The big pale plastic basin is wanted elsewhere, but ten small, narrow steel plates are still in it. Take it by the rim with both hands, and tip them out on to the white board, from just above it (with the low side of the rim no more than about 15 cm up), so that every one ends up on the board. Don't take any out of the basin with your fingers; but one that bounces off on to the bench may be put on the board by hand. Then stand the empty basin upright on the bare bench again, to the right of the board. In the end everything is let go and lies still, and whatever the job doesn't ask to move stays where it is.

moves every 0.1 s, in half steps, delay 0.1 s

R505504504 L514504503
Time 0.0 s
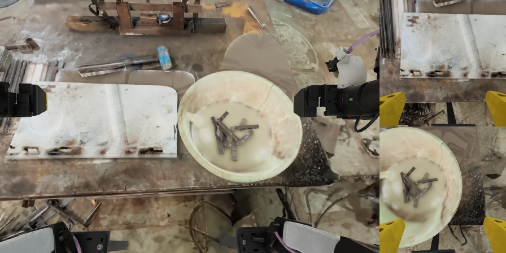C560 R586599324501588548600498502094 L415601319499589546600498506094

R508508509498498501500 L530506507496500498500
R515514517495496503500 L554514512495500496500
R517522525493496504500 L569520514491498494500
R520526533492492507500 L584528519489496493500
R520522537496488509500 L595534522486492492500
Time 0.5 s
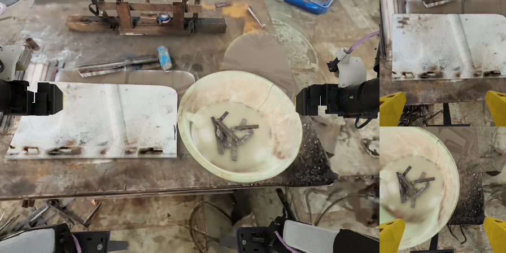C560 R589602326501590544600498501094 L425602321502589545600497502094

R522522540496488509500 L604538526483490491500
R521522543497486511500 L610538527482488490500
R518522545496484512494 L611536529482486490494
R520524544496484512494 L612530531485486490494
R518526545494484513495 L612528531487486489495
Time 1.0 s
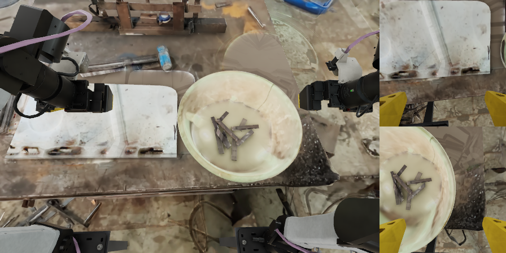C560 R595609333496592539600503503092 L447609325508594534600492500092

R518530541492482514500 L614530530486486488500
R515532540490482515500 L613532528483488487500
R512536535487482517500 L617536527479490485500
R507540531484482519495 L619540524475492482495
R505544527483480522495 L621546518473494482495
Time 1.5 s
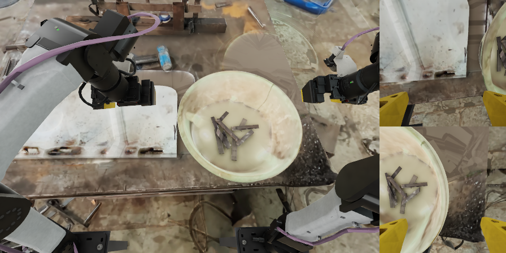C560 R602617344487594531599510510086 L474617333514596524599484504087

R499550522479480524494 L614552511467494480493
R494554518476480526500 L609556502462496479500
R485550509479480524500 L586552495462496479495
R478544502484480524500 L564548487463498481500
R473530490489484521500 L540536481467500485500
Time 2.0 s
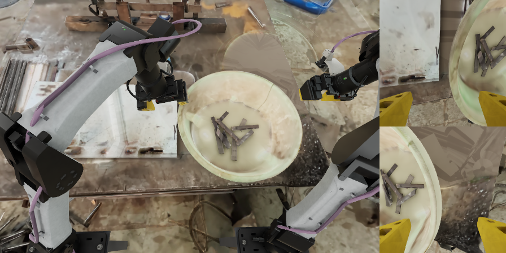C560 R606628352477595521597519517079 L494627339525596510596474508078

R473518490493486519500 L528526481473500486500
R478508490493490516500 L515514482480500491500
R479506489492492514500 L509508483485500495500
R482506490494494513500 L503506486487500498500
R482500490496496512500 L500508488488500500500
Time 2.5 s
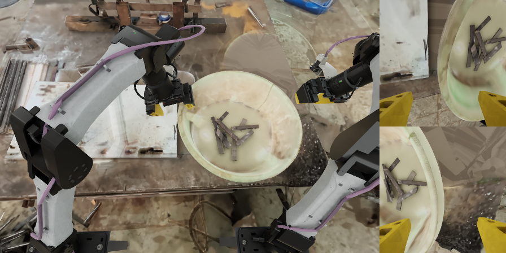C560 R604632352471595515594525522079 L500631337533594499594467511077

R482498490495496510500 L498508489489500502500
R485500490495496510500 L497510488489498502500
R488500491496498509500 L497508490492498502500
R490500495497498507500 L496504493
R493500497 L498504497
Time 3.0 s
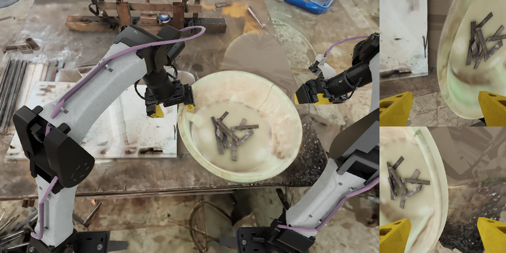C560 R603632351468594514593528523079 L501632336533594496594468512077

R498502497
hold
hold
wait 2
R497512502500500500491 L504510500502500499494
R492524502498500501491 L509524499502500499494
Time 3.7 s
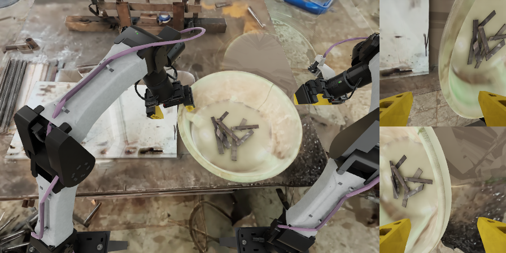C560 R602632350466593513592530524077 L500632336532594495594468513076

R483548506496500500496 L518548499
R479560508 L522556498
R481548511 L523538500
R482536516503502498500 L526528501507502496500
R486524520507502496500 L525522503509502495500
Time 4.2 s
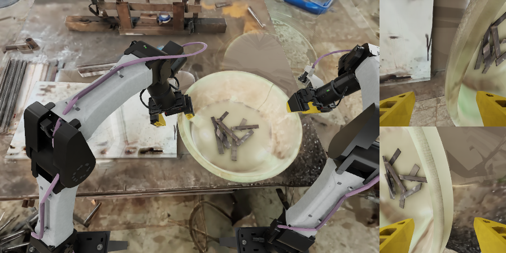C560 R600643349464593507591534522071 L502643335531595492594470515072

R486522515505502497500 L522526501507502496500
R484520512 L520524498505502497500
R486516511 L518518499506502499500
R486514511 L517516497
R486512508 L514518496
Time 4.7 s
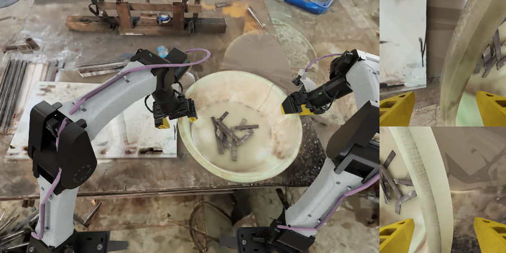C560 R598648351464593507592534522071 L504647336532594493594469514072

R486510508502502496500 L511520496
R486510508 L510518497
R488506507 L510518497
R490504503501502497460 L507514496503502501460
R494500501501502497460 L504512495501502502460
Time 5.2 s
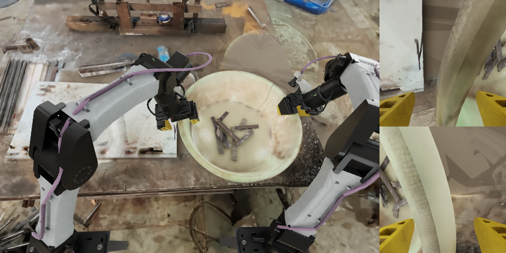C560 R597651352464593507592534521061 L506650336533594494594468514062

R495496503503500498460 L502510496501502502460
R495498503503500498468 L503508493501502502467
R497498502502500496478 L501508495501502502477
R497498502502500496478 L500510496502502503479
R497498502502498496479 L499508494500502504479
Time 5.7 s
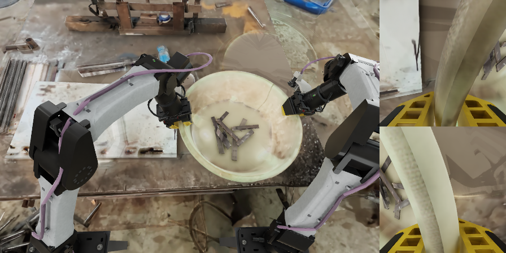C560 R596651352464593507592534520022 L506650336534594494593467514022

L499508494499502503479
L500506493
L500506493
L501506495
L500506496
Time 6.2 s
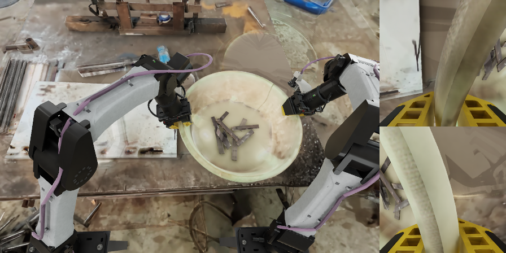C560 R596651352465593508592533519022 L506650336534594495594467513022

L500506496
L501506495
L500506496
L501506495
L501506495
L500506496
L501506495
L501506495
L501506495
R497482502 L499490494499500503490
R495466503505496501490 L497472495501500502490
R482440509511496503490 L486444499507498503490
R470416511516496504490 L475418501513498502490
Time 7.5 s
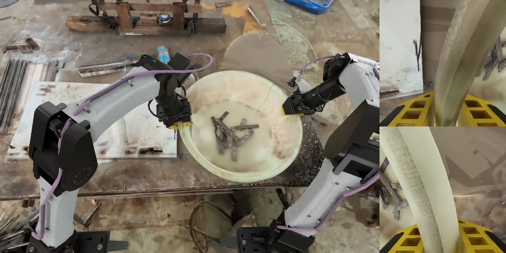C560 R596651352466594508593532520022 L506650335532595495594469513021

R442388521523494507490 L449388508522494501490
R421366524531496512490 L429358517532492499490
R394360529537496515490 L403346521542492500490
R375364533540496520490 L388354519545492501490
R367382538541494522490 L379376517545492501490
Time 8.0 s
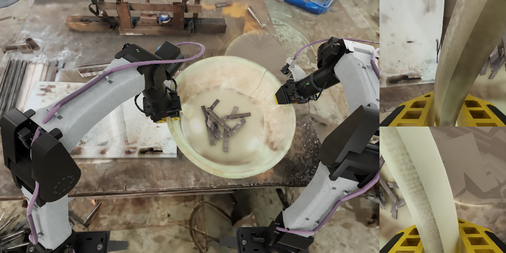C560 R583638356466592517591529529022 L494638335524597506596475513021

R366400546542494524490 L381392523545492501490
R366414548543494525490 L380404530546492503490
R367416555545494524490 L382408534549494503490
R368412561549492527490 L383408538553494503490
R367408566552492527490 L384406540556494504490
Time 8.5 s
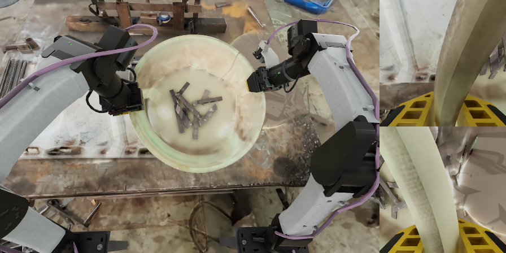C560 R556629362458586529587529540022 L469626334516596523597480516021

R365406567554492528490 L383406543560494506490
R365404570554492528490 L382404545560496506490
R366402572557492529490 L384404547562496507490
R365402574558492530490 L385404549563498508490
R364406577558490530490 L385406549563498511490
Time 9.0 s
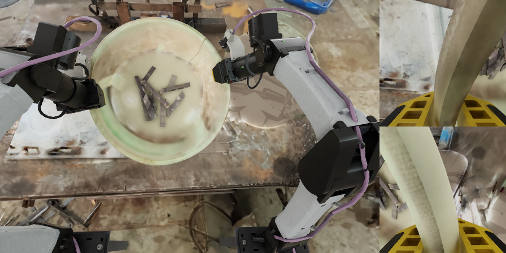C560 R529624369449575541582527551022 L444620335507591542597484518021

R360410582557488533490 L382408548564498513490
R357416584557488533490 L379410547563496516490
R355416585557486533490 L379408547563496516490
R358402586561488535490 L380400549567498518490
R359388588566488535490 L382390552571500520490
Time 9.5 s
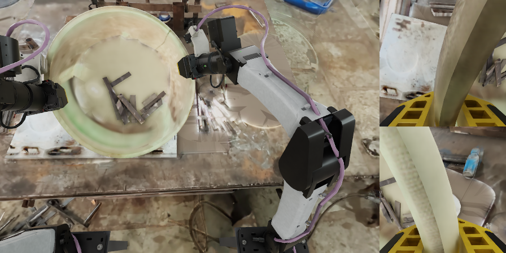C560 R505624375440564549576526559022 L422619336497584555597489522021

R375384583564490536490 L396386551571500520490
R389386576561490535490 L408384549569502521490
R415388565557492533490 L429386545564504520490
R431392556552494532490 L443386541558506519490
R458394546545496529490 L466386537551508516490
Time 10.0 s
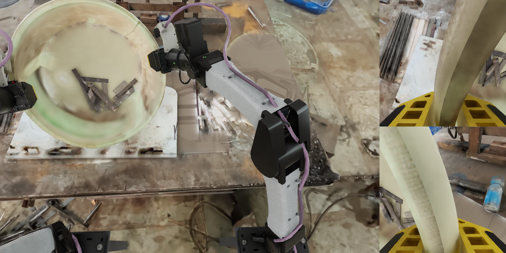C560 R480623384432548555570521568022 L400618339486572568596493526021

R475394541541496525490 L483388534548510513490
R488398538537498522490 L494392532544510511490
R491402536536496520490 L496396528541510510490
R490406534534496522490 L498398527541508510490
R490408534533496520490 L497398525540508508490
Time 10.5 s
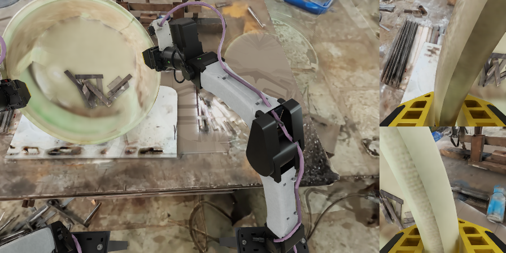C560 R477621385430543557569520569022 L397617340485568572596494526021

R493414530530496519490 L498404524538508509490
R497430525526498517490 L503416521533510508490
R502456520517500513490 L506434522525510506490
R504478514510500508490 L509454518516510504490
R502492508505500504490 L511470514512510500490
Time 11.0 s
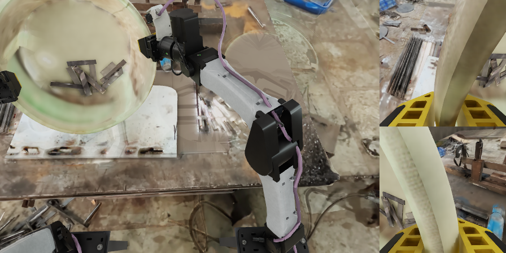C560 R474610388427530561567515573021 L395608342481558579597496526021

R505502504 L513482511508508498490
R505508504 L514488508505508497490
R505514501 L513492506504506495490
R504514500 L510494505502506496490
R504516500 L509496504502506496490
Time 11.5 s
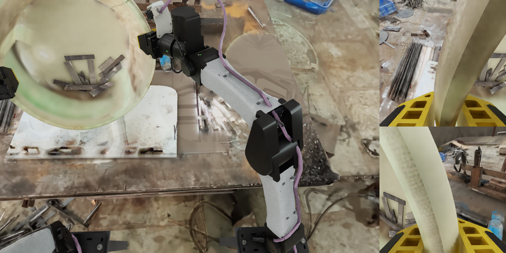C560 R474608389426526562566514573021 L395605343482555581597496524021

R502518499493500497490 L508496505
R501518497493500497490 L507498503
R501518497493500497490 L504498502
R501518497493500497490 L504498502
R501518497493500497490 L502498503
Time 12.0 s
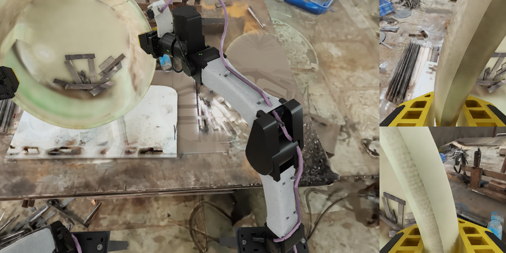C560 R474607389426525562566514574021 L396605343484555582597495522021

R501518497493500497490
R501518497493500497490
R501518497493500497490
R501516497493500497490 L499496503
R499516498 L499496503
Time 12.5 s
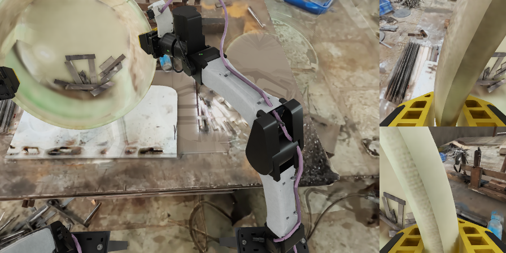C560 R475608389426526562566514574021 L396605343485555582597495522021

R499514498 L499494503
R499512498 L499492503
R499510498 L499492503
R499510498 L499492503
R500510500 L499492503
R500510500 L499492503
R500508500 L499492503
R500508500 L499492503
R500508500 L499492503
R500508500 L499492503
R500508500 L498492504
R500508500 L498492504
R500508500 L498494504
R500508500504500502490 L499492503510498505490
R501508502510502505490 L498492501515498510490
R501510502519500512490 L500496500525498515490
R502510499528500516490 L500498496533498520490
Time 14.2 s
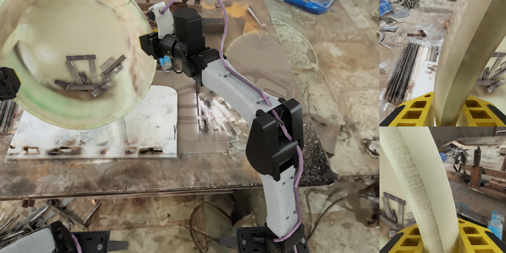C560 R475609390425525562566515574021 L396606343485555582598495521021

R503500498536502520490 L501490495540498523490
R503484498542502524490 L501476497546498526490
R505468501545504524490 L499464503550498528490
R507462503547504523490 L499460503550498528490
R505468504542504524490 L498462504546496526490
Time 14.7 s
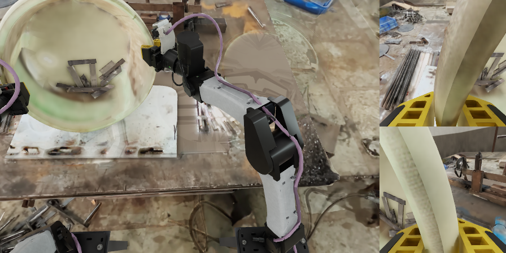C560 R475617389423512563564512576021 L397613341482543588598500520021

R505476501538504521490 L498468501541496525490
R506482499533504520490 L499472498537496522490
R507482496532504518490 L500474496534496522490
R508480493531502516490 L500472493533494520490
R508478490530502515490 L501472490532494518490
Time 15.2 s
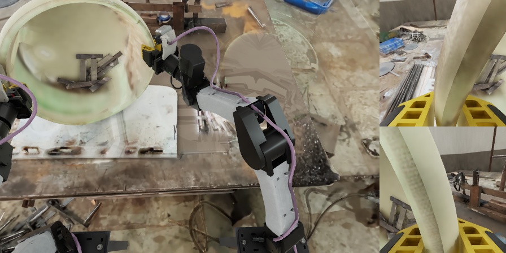C560 R474617391423492564564505577021 L397613343479524595598507520021

R509476488528502516490 L503472486531494516490
R509478488527502514490 L504472484531494516490
R510478485527502514490 L503472482531494516490
R510478485527502514490 L505474481530494515490
R510480482527502514490 L506474480530494515490
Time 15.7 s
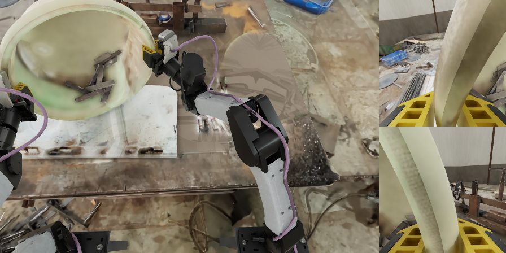C560 R475616390425479562564500577021 L398612342479511597597512520021

R512482481526502512490 L507476477530494515490
R513482478526502512490 L507478477527494514490
R513486478524502513490 L508480474527492514490
R511486479523502512490 L508482474527492514490
R511490479523502512490 L508486474526492512490
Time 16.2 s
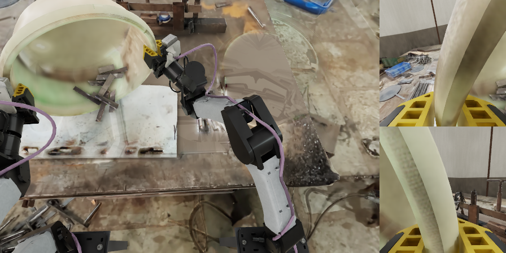C560 R476615389427467560564497577021 L399611340479499598596516521021

R511492479522502510490 L506490475525492511490
R509498480521502508490 L506496475524492509490
R507502481520502506490 L504502476523492507490
R506504482519502507490 L502506476523492507490
R501492486520500506490 L498494478522492505490
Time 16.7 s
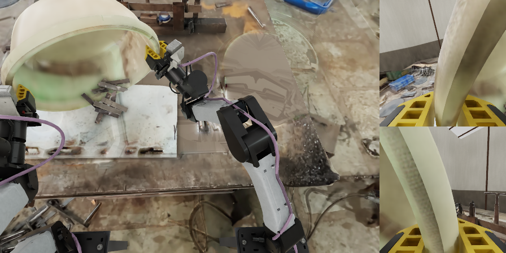C560 R478612386431454555565493575021 L401608338480485597595521523021

R497478488520500506490 L497480479522492505490
R495460491519500505490 L496464481522492505490
R494454494516500504490 L493460485518492503490
R490458499513500502490 L489464493512492500490
R489464504509500499490 L486470499508492498490
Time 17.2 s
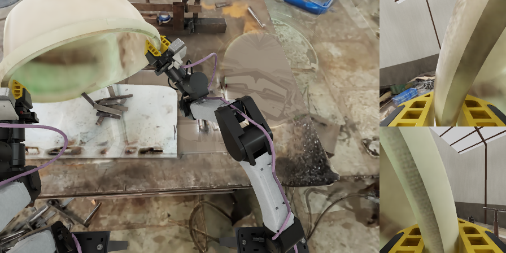C560 R479605385435441549566488574021 L402600337483469593593526526021

R485470507505500497490 L484476500504492495490
R482478509501500495490 L480484502500490493490
R480498510498498492490 L480502502495490491490
R480516510495498491490 L479518501491490489490
R480530510491498489490 L479534501487490487490
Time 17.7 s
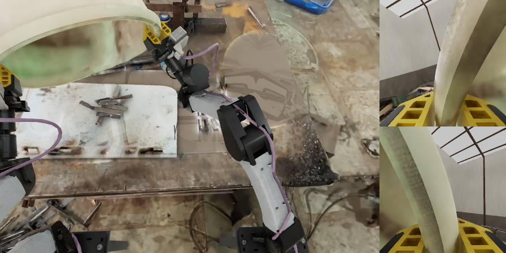C560 R480593385439434544568485572021 L403589337485459590592528527021

R478538511490498487490 L479542503486490485490
R478538511490498487490 L479544503486490485490
R478538511490498487490 L479544503486490485490
R479536508491498489490 L479540503486490485490
R483530506494500490490 L481534500490492487490
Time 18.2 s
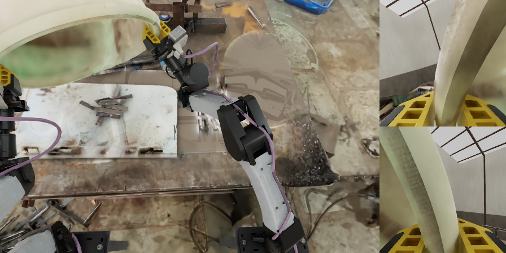C560 R479595386438436545567486573021 L402590337484461591592528527021

R488520500498500492490 L485526498494492490490
R493510497 L488518496498494492490
R497504495 L491508496500494496490
R500498493504504500490 L493502497
R501496495507504500490 L493498497
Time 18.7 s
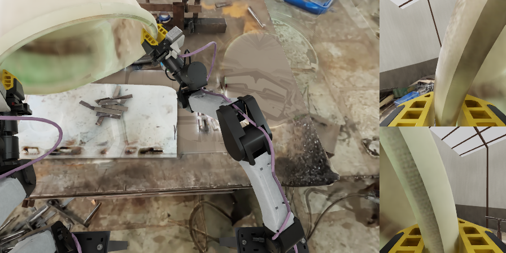C560 R477598387435440547565487575022 L401594338481466592593526528021

R503494493507504500490 L493496497
R503490493507504500490 L493492497
R503490493507504500490 L495492499
R501490495507504500490 L493492497
R501492495507504500490 L495494499
R501492495505504501490 L495492499
R501494495504504500490 L496494498
R502494496504504500490 L496494498
R502492496504504500490 L496494498
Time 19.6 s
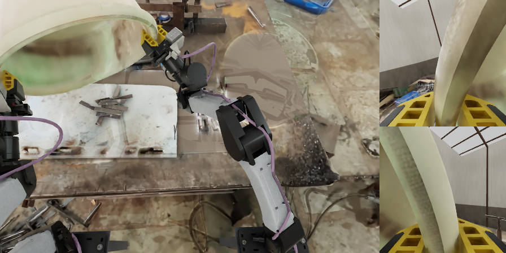C560 R477599387435441547565488575022 L401595337481467592592526528021

R501490497506502499490 L496494498
R501490497506502499490 L496494498
R501492497506502499490 L496496498
R501492497 L496496498
R501492495500504496490 L497496499497500495490
R505494492496504493490 L496496500492500491490
R509496488487506487490 L498498501483502487490
R512494486481506484490 L499500503475504482490
R520496483473508479490 L502502508466506478490
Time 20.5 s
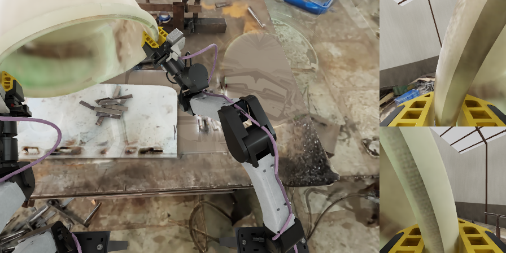C560 R478599385434444550566489574022 L402594336481470593593525527021

R527498483467510476490 L509506511458508474490
R539510483460510473490 L520516514450510472490
R546520484455510471490 L529526513445510470490
R558532484451510469490 L541540513442510470490
R564540482448508468490 L550550509439510469490
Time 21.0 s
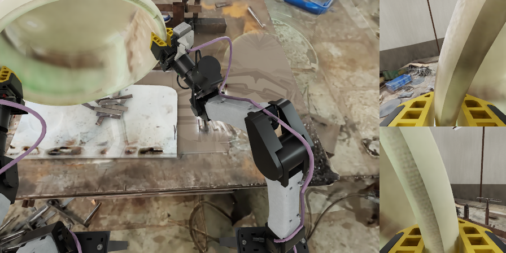C560 R486596379432464564569497572022 L406590336483490598597517519021

R575546481446508469490 L560556506436510468490
R582548476446508469490 L569556503436510471490
R594548474446508472490 L579558499436510471490
R603552470444508473490 L589562500434510472490
R612558469442508474490 L598568499434510472490
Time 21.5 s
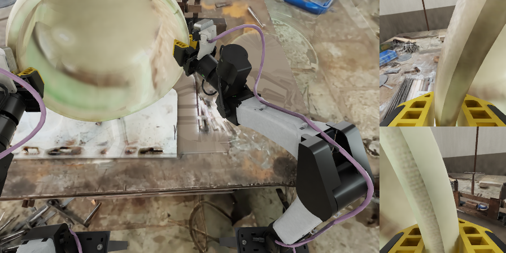C560 R503598374433495574574505567022 L420592337489521597599507510021

R619562465441508475490 L604572498432510473490
R624562462442508477490 L611572494433510475490
R631560458443508479490 L617570492435510474490
R635556456444508480490 L622570489436510475490
R636548455445508482490 L624564488439510476490
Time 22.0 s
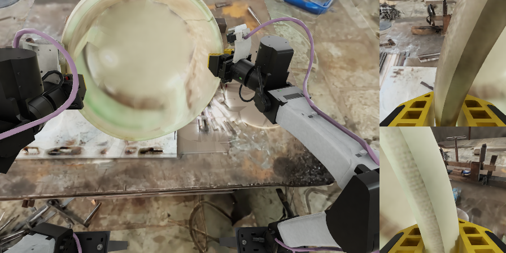C560 R528606369439529574579515559022 L442601338499553585600497503021

R636540455446508484490 L624558488442508477490
R635534453446508484490 L625556490443508479490
R634536452447510485490 L624556488443508479490
R633544453443510487490 L623562487441508480490
R625554452441508487490 L617572485438508482490
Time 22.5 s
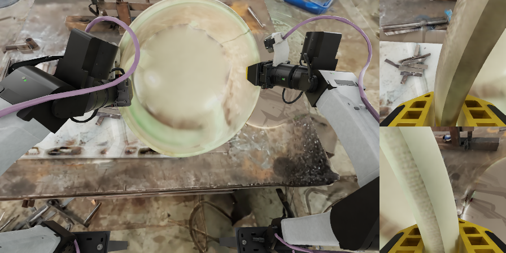C560 R556613364448556564584522549022 L468609338511575565599486501021

R623556452439508488490 L613576483435508481490
R613554448440510490490 L606574483438508482490
R605552446442510489490 L600572479439508483490
R592550447443512490490 L587572478440508485490
R585548447444512489490 L578572479441508484490
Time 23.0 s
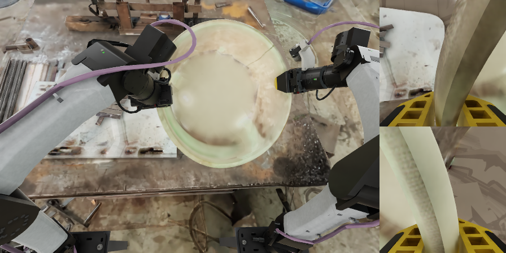C560 R580623361455576546587527541022 L492620338520590539597477503021

R573546447446512488490 L566572479444508485490
R563542446446512488490 L558572477445508486490
R555540448449512489490 L549570477448506487490
R550540447452514490490 L545572478450506486490
R542544446453514488490 L538578477452506487490
